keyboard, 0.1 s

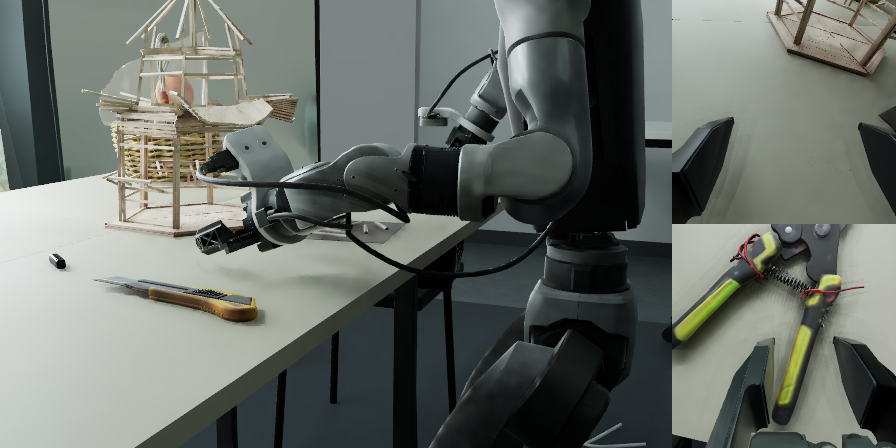R 164 180 1262, -50 86 9, 20 1 98, 38. L -105 164 855, -53 32 79, 78 -18 60, 83. Camera 199, 0 18 98, 100 0 0

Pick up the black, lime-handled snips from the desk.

-
